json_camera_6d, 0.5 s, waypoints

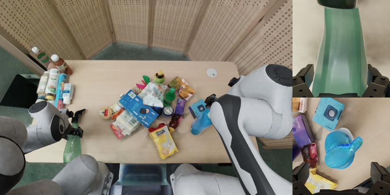R 312 65 637, 0 36 93, 82 53 -21, 85. L -422 232 844, 4 60 80, 99 -15 6, 70. Camera 902, 0 -36 -93
{"right": {"position": [0.312, 0.065, 0.637], "rotation": [0.573, -0.764, 0.297, 0.819, 0.534, -0.208], "gripper": 0.085}, "left": {"position": [-0.422, 0.232, 0.844], "rotation": [-0.150, -0.788, 0.597, 0.988, -0.146, 0.055], "gripper": 0.070}}

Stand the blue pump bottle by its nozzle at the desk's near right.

{"right": {"position": [0.312, 0.080, 0.684], "rotation": [0.574, -0.764, 0.294, 0.819, 0.535, -0.206], "gripper": 0.085}, "left": {"position": [-0.422, 0.209, 0.795], "rotation": [-0.150, -0.802, 0.578, 0.988, -0.144, 0.056], "gripper": 0.085}}
